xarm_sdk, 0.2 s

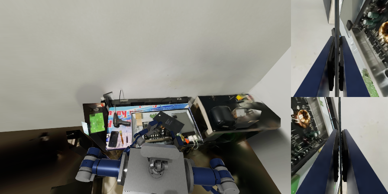R 366 -178 153, 96 19 -21, 25 -21 95, 2. L 459 -75 149, 61 -72 -32, -26 20 -94, 3. Camera -90 54 1206, 64 4 -77, 7 -100 1
right.set_servo_cartesian([365.7, -178.1, 152.8, 102.6, -14.4, 98.2])
right.set_gripper_position(23)
left.set_servo_cartesian([459.0, -75.3, 149.4, -108.8, -3.8, -138.2])
left.set_gripper_position(32)

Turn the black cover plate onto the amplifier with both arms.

right.set_servo_cartesian([356.1, -173.0, 150.3, 102.4, -13.3, 107.2])
right.set_gripper_position(0)
left.set_servo_cartesian([431.2, -56.8, 144.8, -108.0, -6.0, -134.3])
left.set_gripper_position(0)
